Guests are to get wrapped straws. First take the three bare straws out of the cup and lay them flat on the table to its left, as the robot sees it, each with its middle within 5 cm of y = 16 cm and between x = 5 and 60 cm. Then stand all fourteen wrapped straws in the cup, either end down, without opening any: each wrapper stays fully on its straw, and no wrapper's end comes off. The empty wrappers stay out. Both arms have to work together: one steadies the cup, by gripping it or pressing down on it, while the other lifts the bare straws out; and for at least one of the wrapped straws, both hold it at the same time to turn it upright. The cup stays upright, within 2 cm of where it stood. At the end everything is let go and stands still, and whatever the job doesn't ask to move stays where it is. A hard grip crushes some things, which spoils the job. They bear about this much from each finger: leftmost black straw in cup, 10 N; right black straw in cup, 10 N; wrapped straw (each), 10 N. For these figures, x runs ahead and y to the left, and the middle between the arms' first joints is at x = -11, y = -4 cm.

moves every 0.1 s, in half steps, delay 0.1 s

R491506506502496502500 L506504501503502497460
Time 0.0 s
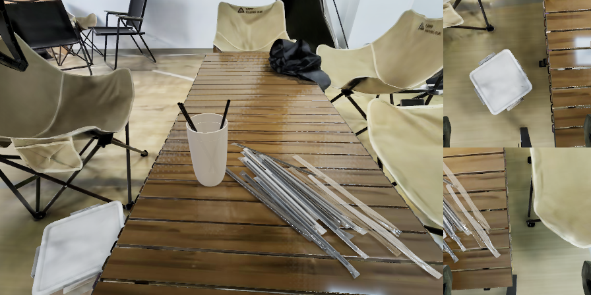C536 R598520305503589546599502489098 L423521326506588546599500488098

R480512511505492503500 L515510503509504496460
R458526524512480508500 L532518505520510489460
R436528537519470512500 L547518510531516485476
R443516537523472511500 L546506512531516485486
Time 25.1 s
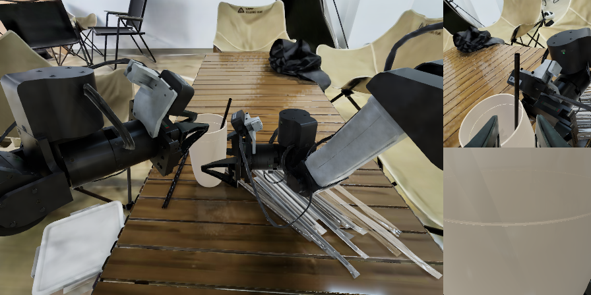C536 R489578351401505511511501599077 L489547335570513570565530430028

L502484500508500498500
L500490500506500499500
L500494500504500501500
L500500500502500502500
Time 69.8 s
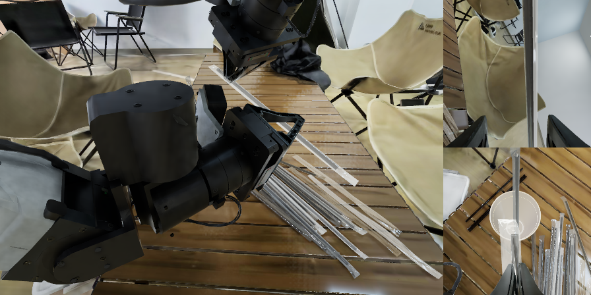C536 R501530338464582545578500562005 L521542316578503563522405478035

R501484496 L501480506505502493482
R502484498 L500484508503500495500
R502484498 L500484508
R502484498 L500484508
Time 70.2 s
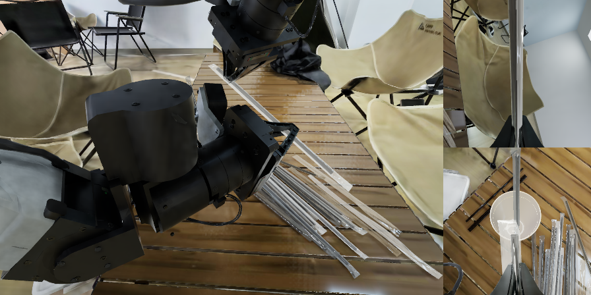C536 R501530338464582545578500563005 L522541316578502562521405477005

R502484498 L500484508
R502484498 L500484508
R498480500505500505500 L495484513508500498500
R495476505508500508500 L490484519510500500500
R487464513518500515500 L478482529520500508500
R480456521525500521500 L470482539527500512500
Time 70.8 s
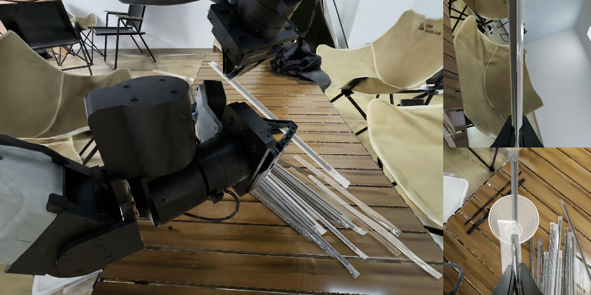C536 R501529339464580547578499562005 L521540317579502561521406475005

R475448526530498526500 L462480549535500519500
R471444527533498530500 L454478553539500520500
R469442527533496530500 L451474556542500521500
R471440525533496530500 L449470556542500521500
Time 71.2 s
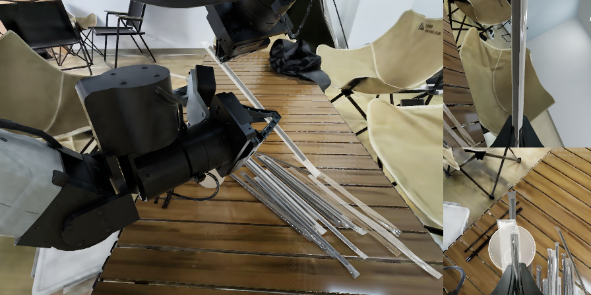C536 R498523344456567559579498561005 L516540325581501559530412462005

R472440523533496530500 L449466556542500521500
R472440521533496530500 L449460556542498521500
R474440520533496530500 L451456556542498523500
R474442520533496530500 L449454558542498523500
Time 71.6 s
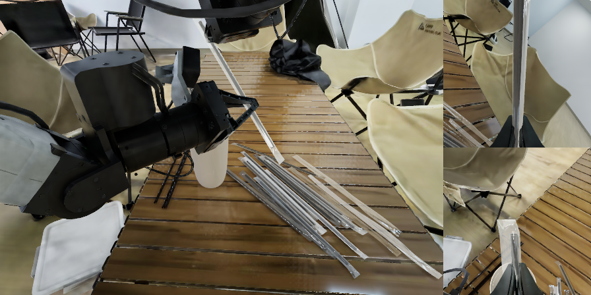C536 R494516349448549570580498561005 L510539333582500557538425446005

R475444518533494530500 L449452556542498523500
R475446516533494530500 L451450556542498523500
R476448513533494530500 L451446554542498523500
R478448513533494528500 L451444554544498523500
